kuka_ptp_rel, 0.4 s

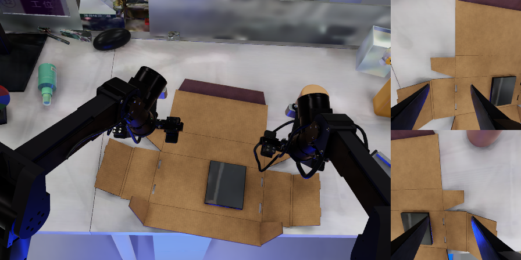R joints 5 107 81 -46 -3 14, 413 -252 73, 27 8 -96, -13 -98 -12, 79. L joints -27 123 104 -50 2 -23, 440 69 72, 25 -20 -95, -10 -98 17, 79. Camera -4 -1 857, 51 -3 -86, 6 -100 7

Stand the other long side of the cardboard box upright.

R: PTP_REL {A1 -1.10, A2 4.85, A3 4.46, A4 0.32, A5 -1.17, A6 -0.62}
R: GRIP(87.8)
L: PTP_REL {A1 1.46, A2 4.09, A3 4.12, A4 0.74, A5 1.59, A6 0.88}
L: GRIP(87.5)
